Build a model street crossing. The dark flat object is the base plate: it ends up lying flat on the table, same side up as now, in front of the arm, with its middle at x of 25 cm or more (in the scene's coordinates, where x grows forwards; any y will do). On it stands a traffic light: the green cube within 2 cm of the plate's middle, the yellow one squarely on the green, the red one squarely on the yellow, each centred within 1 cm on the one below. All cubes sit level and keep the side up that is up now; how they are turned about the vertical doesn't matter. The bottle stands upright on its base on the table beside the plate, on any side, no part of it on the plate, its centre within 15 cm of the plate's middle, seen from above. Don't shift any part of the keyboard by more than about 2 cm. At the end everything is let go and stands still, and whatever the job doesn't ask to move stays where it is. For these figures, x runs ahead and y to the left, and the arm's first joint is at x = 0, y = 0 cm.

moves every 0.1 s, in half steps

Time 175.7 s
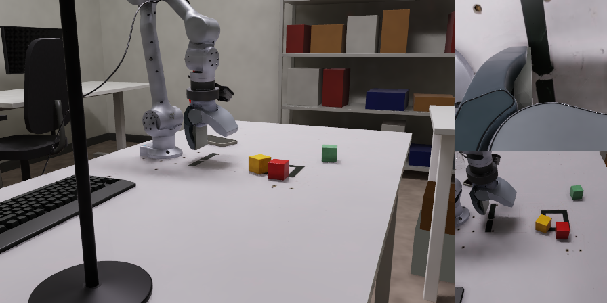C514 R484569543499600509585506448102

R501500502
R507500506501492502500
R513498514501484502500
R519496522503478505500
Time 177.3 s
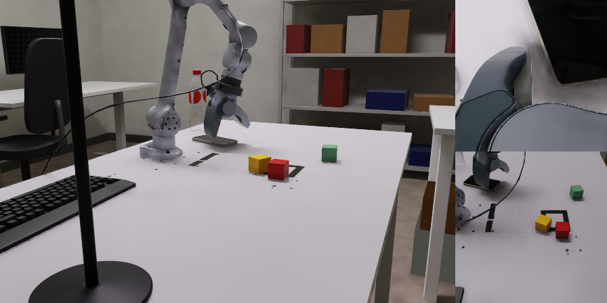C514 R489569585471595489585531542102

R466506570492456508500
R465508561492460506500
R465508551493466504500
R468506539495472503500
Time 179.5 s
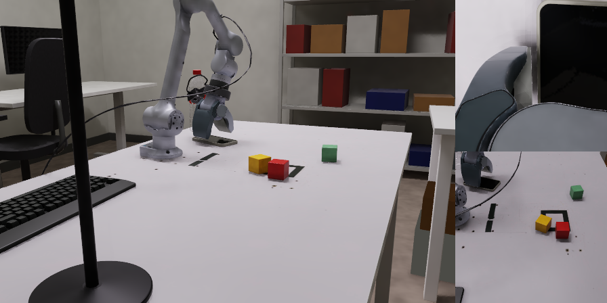C514 R481573595473592474566538565094

R501506496
R501506496
R501506496
R501504496
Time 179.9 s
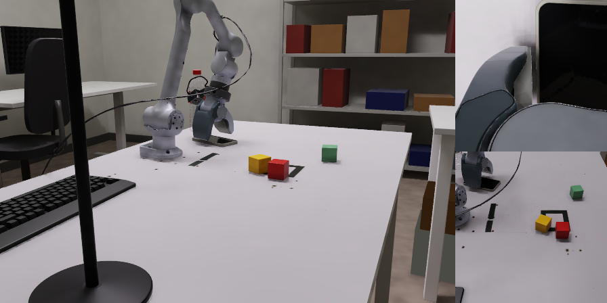C514 R481574595473592474566538565094

R501504498
R501504498
R501506498
R501506498
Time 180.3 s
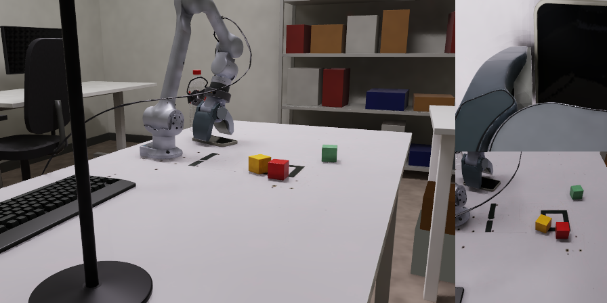C514 R481575595473592474566538565094

R501506498
R502506499
R502506499
R501504498
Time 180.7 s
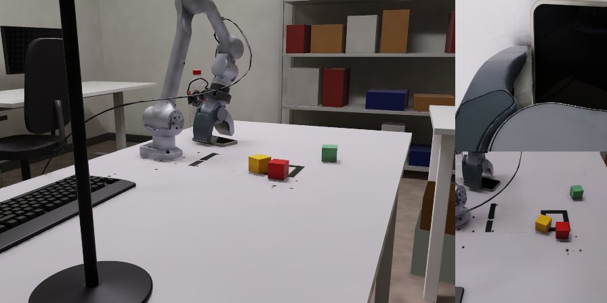C514 R482576595473592474566538565094

hold
hold
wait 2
R501500498500498500460
R501500498500498500460
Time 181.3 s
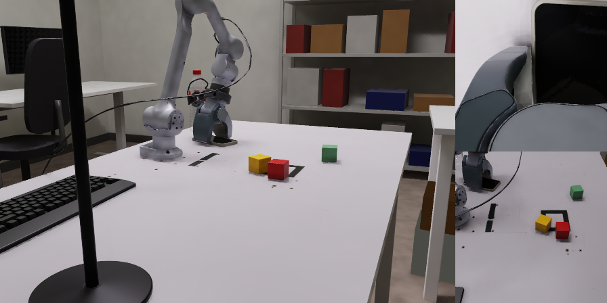C514 R482576595473592473565538565078

R500500500500500500460
R500500500500500500460
R500500500500500500460
R500500500500500500460
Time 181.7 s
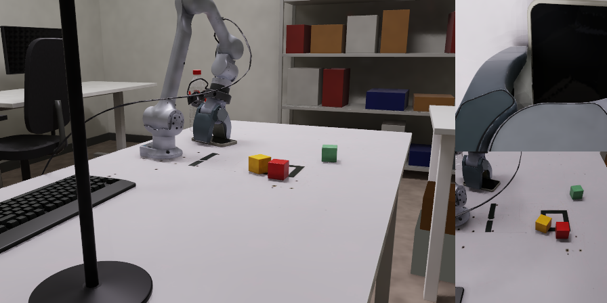C514 R482576595473592473565538565074

R500494500
R500488500
R510468501
R518452501500504500490
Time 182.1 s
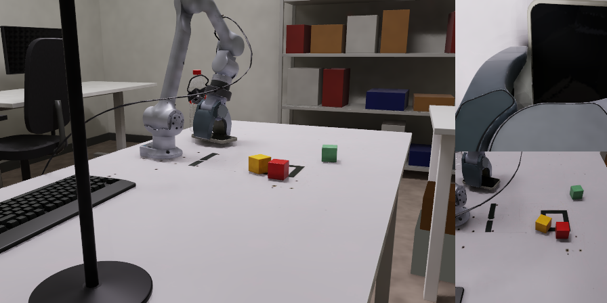C514 R482572594472592473565539565074

R516468502
R508490502
hold
hold
R510498501
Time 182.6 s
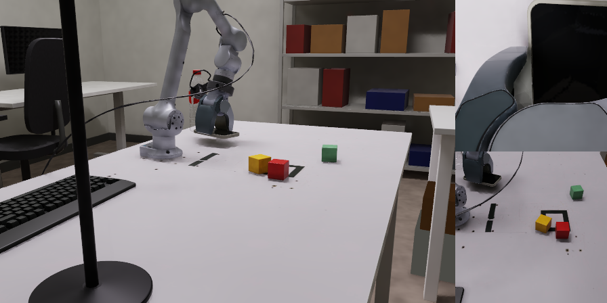C514 R484569594472592473566539564074

R532500498501506498490
R563502490501514498490
R589504477500520500490
R609508460500526500490
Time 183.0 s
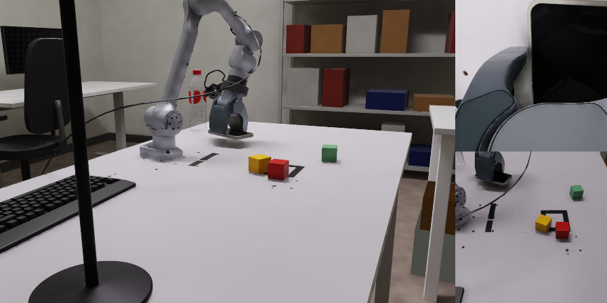C514 R498570591470593476572538558074

R618510439500528500490
R619512421500530500490
R611512406500530500490
R595512398500528500490
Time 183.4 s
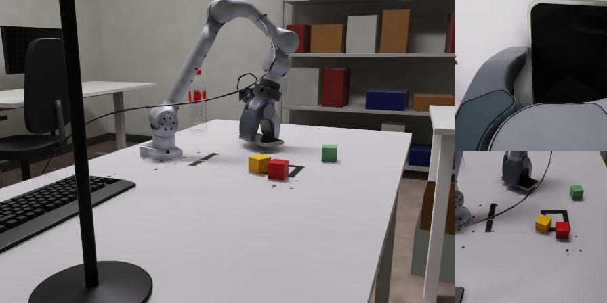C514 R520572575466593482581538544074

R573512400500524500490
R550512416500518500490
R529508448500512500490
R512502480
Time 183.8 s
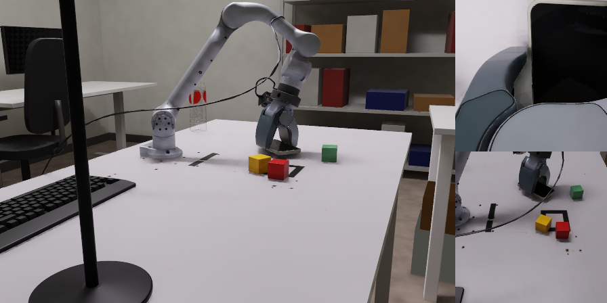C514 R529573561465593486586538535074

R503500497
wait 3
R500502500
R500504500
R500506500
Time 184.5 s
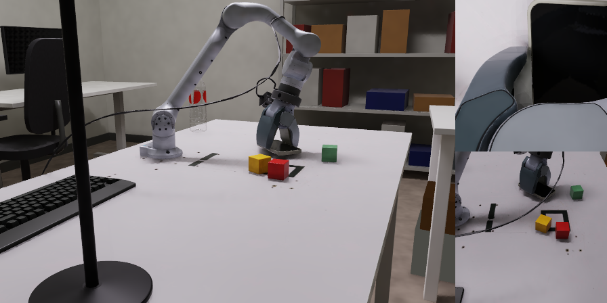C514 R530574561465593486586538535074

R498506499
R498506499
R500506500
R500506500
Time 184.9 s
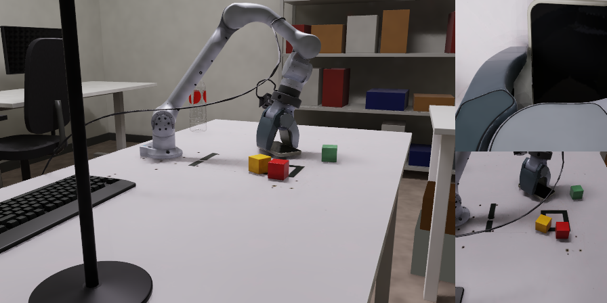C514 R530575561465593486586538535074

R498506499
R498506499
R498504499
hold
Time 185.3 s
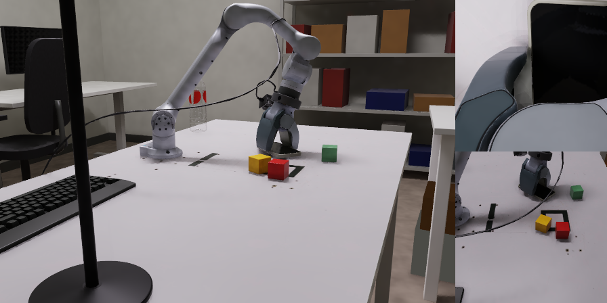C514 R530576561465593486586538535074

hold
hold
R500500500499500502514
R500500500499500502508
R502500501500500500507
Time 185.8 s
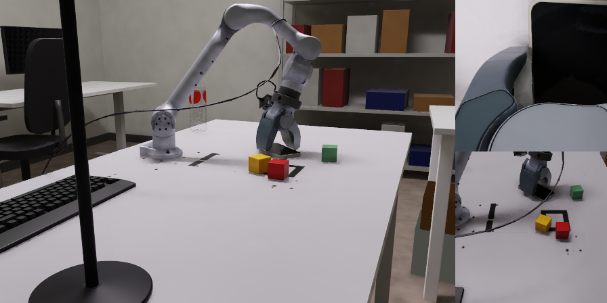C514 R530576561464592486586539535082

hold
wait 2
R500492500
R500484500
R514444495499506496500
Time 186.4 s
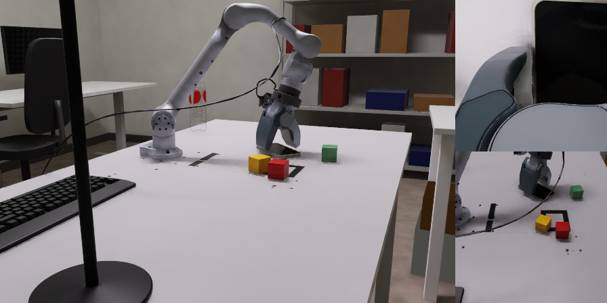C514 R529574561464592486586539535082

R527408491500512492500
R524436494500510492500
R511482499
hold
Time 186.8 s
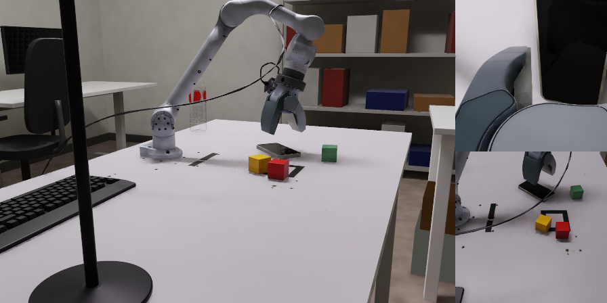C514 R533563560467593487589536530082

hold
R521502493500510494500
R573510470500538477500
R629512432502568461500
R651506397503580453500
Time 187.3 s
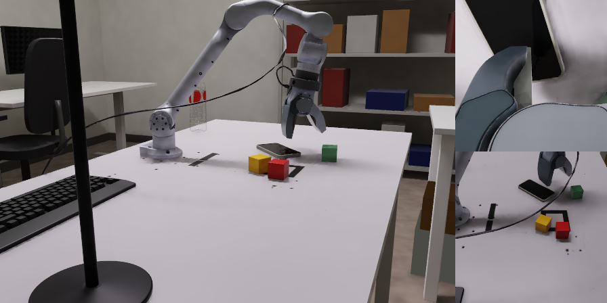C514 R551564551483599496599517498082

R636498384502576457500
R587494412502552471500
R536496458501520488500
R508500492
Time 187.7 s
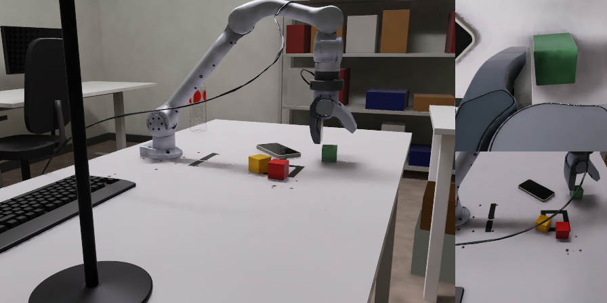C514 R566564537500600500595500469082

hold
hold
hold
R499506502500494500475
R498512501500490500475
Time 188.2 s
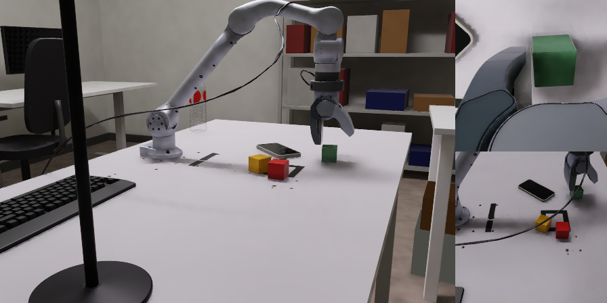C514 R566565537500600500596500472066

R498510501500494500484
R500508500
R500510500
R500512500
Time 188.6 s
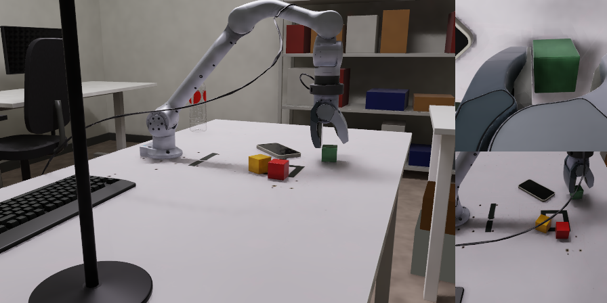C514 R567567537500600500596500473057

R500510500
R500510500
R498510499
R498508499
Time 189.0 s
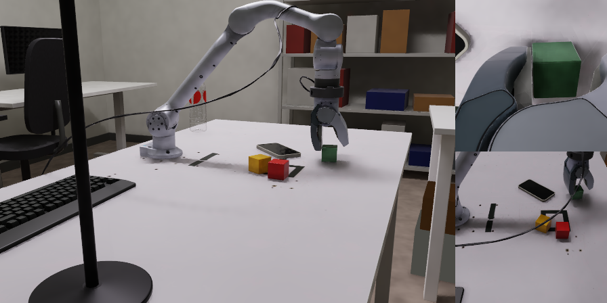C514 R567568537500600500596500473057

R500508500
R500506500
R498506499
R500506500
